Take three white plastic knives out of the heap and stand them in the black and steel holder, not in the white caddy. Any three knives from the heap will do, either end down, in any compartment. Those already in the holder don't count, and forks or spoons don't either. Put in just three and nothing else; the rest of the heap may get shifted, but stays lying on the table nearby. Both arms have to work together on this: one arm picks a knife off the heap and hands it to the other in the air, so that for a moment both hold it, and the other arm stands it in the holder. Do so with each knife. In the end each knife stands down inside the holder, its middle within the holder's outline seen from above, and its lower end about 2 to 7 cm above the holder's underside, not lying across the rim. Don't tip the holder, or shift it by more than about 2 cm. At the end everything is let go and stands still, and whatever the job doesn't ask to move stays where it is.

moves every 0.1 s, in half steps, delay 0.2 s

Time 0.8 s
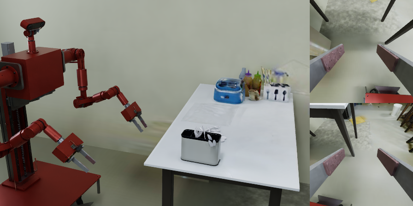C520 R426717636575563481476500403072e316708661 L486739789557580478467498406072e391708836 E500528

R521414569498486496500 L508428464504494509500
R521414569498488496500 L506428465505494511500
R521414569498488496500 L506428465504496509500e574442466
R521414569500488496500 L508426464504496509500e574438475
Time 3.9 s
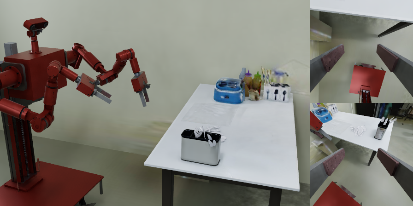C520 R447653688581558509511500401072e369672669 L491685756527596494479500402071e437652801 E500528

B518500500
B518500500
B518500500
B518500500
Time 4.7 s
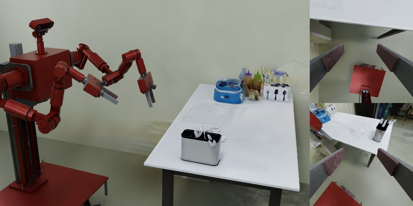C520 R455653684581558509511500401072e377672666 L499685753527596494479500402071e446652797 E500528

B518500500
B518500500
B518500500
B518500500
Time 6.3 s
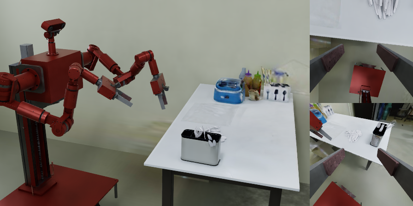C520 R473653676581558509511500401072e396672658 L518685745527596494479500402071e464652789 E500528

B518500500
B518500500
B518500500
B518500500
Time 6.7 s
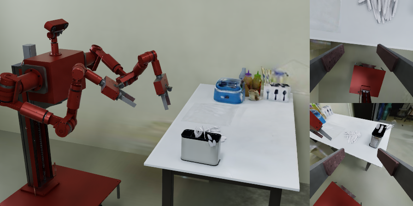C520 R477653674581558509511500401072e399672656 L522685743527596494479500402071e468652787 E500528

B518500500
B518500500
B518500500
B518500500
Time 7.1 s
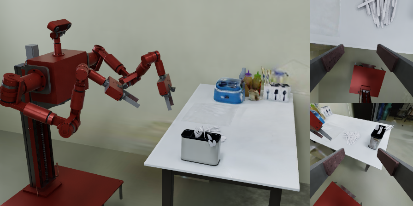C520 R482653673581558509511500401072e404672654 L526685741527596494479500402071e472652785 E500528

B518500500
B518499500
B518499500
B518500500
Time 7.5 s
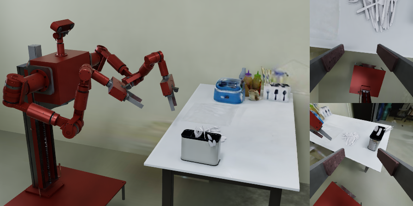C520 R486653671581558509511500401072e408672652 L531685739527596494479500402071e477652784 E500528

B518500500
B518500500
B518500500
B518500500
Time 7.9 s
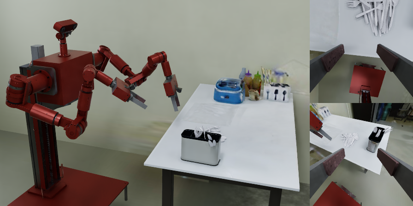C520 R490653669581558509511500401072e413672651 L535685737527596494479500402071e481652782 E500528

B519500500
B519499500
B519499500
B518500500
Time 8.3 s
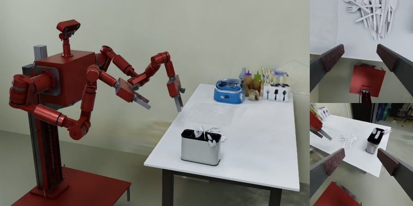C520 R495653667581558509511500401072e417672649 L539685735527596494479500402071e486652780 E500528

B518500500
B518499500
B518499500
B518499500
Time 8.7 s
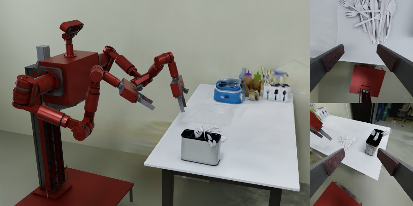C520 R500653665581558509511500401072e422672646 L544685733527596494479500402071e491652777 E500528

B518499500
B518500500
B518500500
B518499500
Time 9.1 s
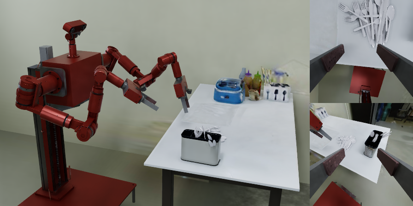C520 R504653663581558509511500401072e427672644 L549685731527596494479500402071e495652776 E500528

B518499500
B518499500
B518500500
B518500500
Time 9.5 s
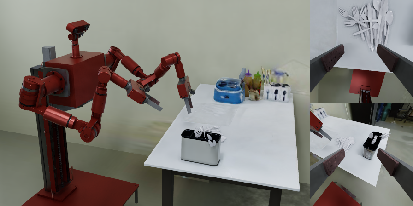C520 R508653661581558509511500401072e430672643 L553685730527596494479500402071e499652774 E500528

B518499500
B518499500
B518499500
B518499500
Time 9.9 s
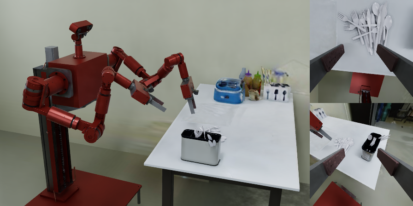C520 R513653659581558509511500401072e435672641 L558685727527596494479500402071e504652772 E500528

B518500500
B518500500
B519499500
B519499500
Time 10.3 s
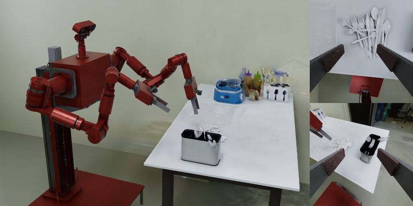C520 R517653657581558509511500401072e439672639 L562685726527596494479500402071e508652770 E500528

B519499500
B518499500
B518499500
B518500500
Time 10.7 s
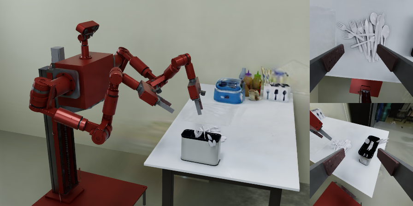C520 R522653655581558509511500401072e444672637 L567685723527596494479500402071e513652768 E500528

B518500500
B518499500
B513499500
B508500500
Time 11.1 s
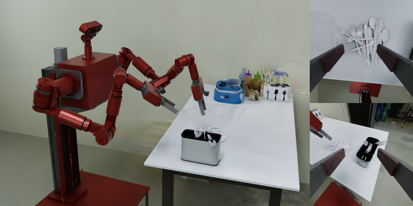C520 R526653653581558509511500401072e448672635 L571685722527596494479500402071e517652766 E500528

hold
hold
hold
hold
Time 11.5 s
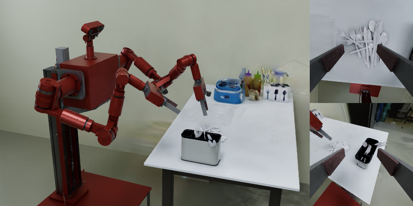C520 R528653652581558509511500401072e450673635 L573685721527596494479500402071e519652765 E500528

R507498506506500498500e498504505
R525492522518498492500e493512518
R545484537534498488500e487520536
R557482545545502487500e483524551
R562482543553504486500e480524559
R560484533555506485500e475526559
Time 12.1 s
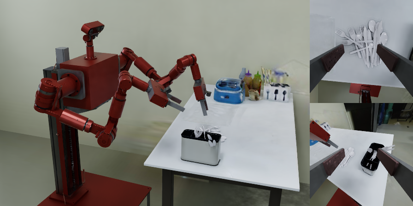C520 R535650657585549519511517402072e448675640 L573685721527596494479500402071e519652765 E500528

R553492521550508489500e476520554
R540498513538508492500e482514543
R525500507524506496500e487508525
R510502502510502498500e496504511
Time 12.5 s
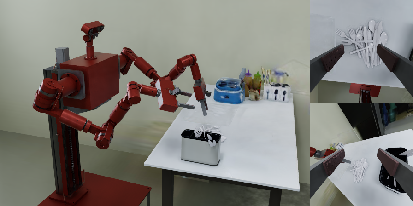C520 R548647664591530530510554416072e444680651 L573685721527596494479500402071e519652765 E500528

R500500500
hold
hold
hold
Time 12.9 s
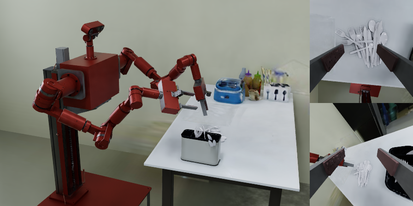C520 R550647664591528530509558419072e443681654 L573685721527596494479500402071e519652765 E500528

L493512494500500504500e500498500
L474544481503498516500e501494497
L453574472506492528500e499488494
L441584473506488534500e499486492
L443574483505488531500e499488494
L459546491502490521500e499494498
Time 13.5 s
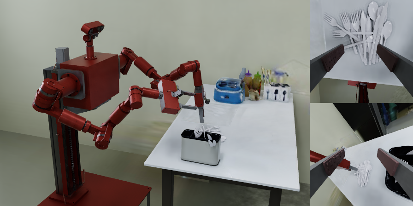C520 R550647664591528530509558419072e443681654 L566696718512599498484500401071e519651765 E500528

L483518496501496508500e499496498
hold
hold
hold
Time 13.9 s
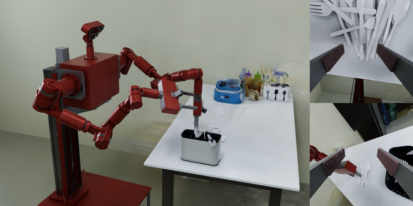C520 R550647664591528530509558419072e443681654 L559705716499600500489500401071e519650764 E500528

hold
R500500500500500500469 L501504502500500500473
R500500500500500500468 L499506503500500500473
R500500500500500500484e505506465 L499508503500500500488
Re504508453 L499508503
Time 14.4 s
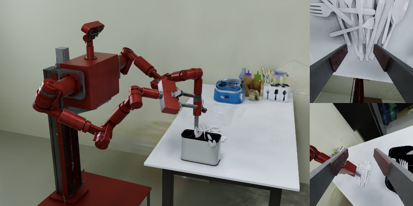C520 R550647664591528530509558419050e443681653 L559705716500600500489500401052e519650764 E500528

L499508503e511500515
L499508503e513498516
Re504504453 L499508503
Re504506439 L501508502
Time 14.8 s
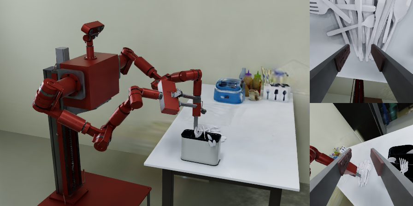C520 R549648664591528530509558419041e443682649 L558706716500600500489500401046e520651766 E500528

L499510503
L501506502
Re503500471
Re503500472
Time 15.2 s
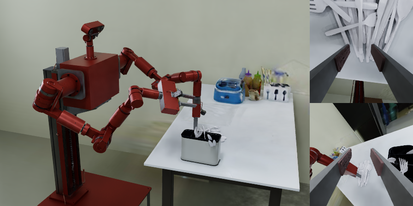C520 R549648664591528530509558419041e443683644 L558708716499600500489500401045e521652767 E500528

hold
hold
hold
hold
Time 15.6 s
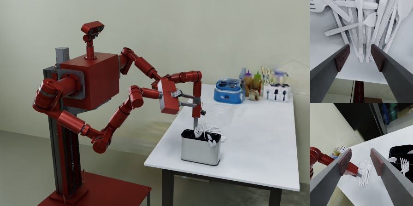C520 R549648664591528531509558419041e443683642 L558708716499600500489500401045e521652767 E500528

hold
hold
hold
hold
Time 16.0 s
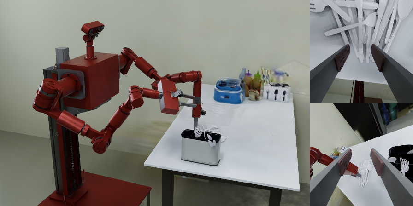C520 R549648664591528530509558419041e443683641 L558708716499600500489500401045e521652767 E500528

L500502500500498500469
L502506499500498500469
L502506499500500500485
L501506502
L501506502
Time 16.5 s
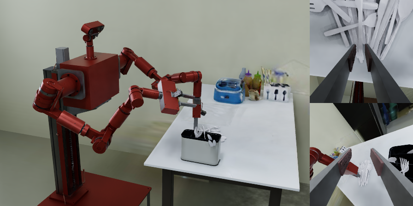C520 R549648664591528530509558419041e443683641 L558709716499600499490499401018e521652767 E500528

L500508500e509496511
L500508500e510494513
L501508502
L500504500
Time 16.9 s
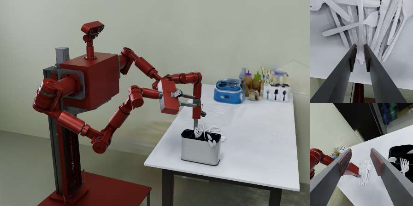C520 R549648664591528530509558419041e443683641 L558711716499600500489500401016e521652768 E500528

L500504500
L500506500
L500504500
L500504500
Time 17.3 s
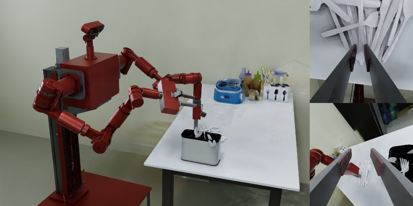C520 R549648664591528530509558419041e443683641 L559711716500600500489500401016e522652769 E500528

L500506500
L500506500e508494509
L500506500e508494509
L501504502
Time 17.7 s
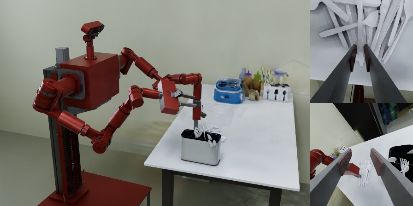C520 R549648664591528530509558419041e443683641 L558712716499600500489500401016e522653769 E500528

L500502500500498500493
L500500500500498500493
hold
hold
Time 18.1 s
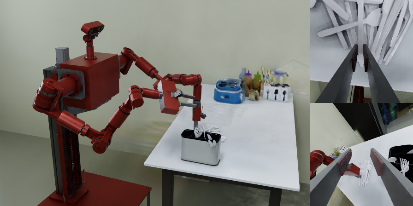C520 R549648664591528530509558419041e443683641 L558713716499600500490500401010e523652770 E500528

hold
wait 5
L493484499
L488468498
L492462486492514492500
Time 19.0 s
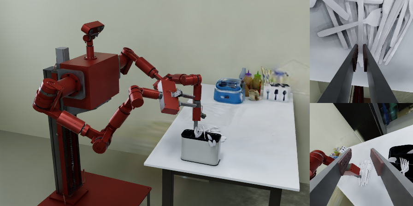C520 R549648664591528530509558419041e443683641 L558712716500600500490500400010e523652770 E500528

L495462474485526485500
L495464469484528483500
L497468468484530483500
L496466467484530483500
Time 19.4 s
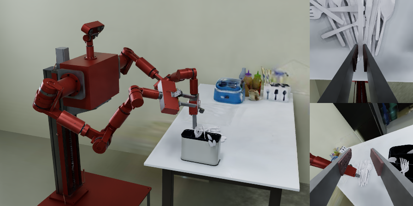C520 R549648664591528530509558419041e443683641 L557704712507599491478493403010e524654772 E500528

L497466468484528483500
L497466468484528483500e511506526
L496466467484530483500e511504526
L496464467482530484500
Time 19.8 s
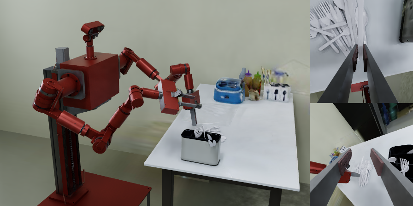C520 R549648664591528530509558419041e443683641 L556696705516596477455486412010e525657776 E500528

L497464468482528484500
L496466467484528483500
L496466467483528481500
L495464467483530481500
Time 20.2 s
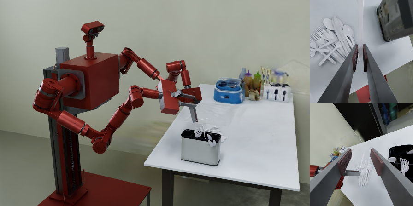C520 R549648664591528530509558419041e443683641 L556688697521589460435482426010e527658781 E500528

L495464467484530483500
L496464467482528484500
L496466467482528484500
L495466467484528483500e496512506
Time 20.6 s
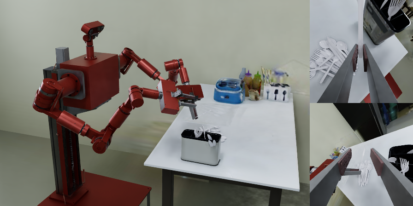C520 R549648664591528530509558419041e443683641 L554679689522578442415485449010e528660785 E500528

L495464467484528483500e497512503
L495464467482530484500
L495464467482530484500
L495464467484528483500
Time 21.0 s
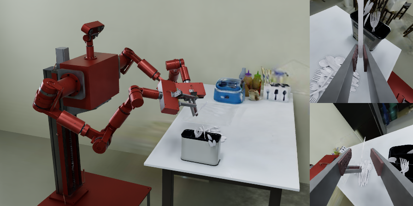C520 R549648664591528530509558419041e443683641 L553671681516567427404492471010e528662787 E500528

L495464467484528483500
L498480481491516493500
L500494496
hold
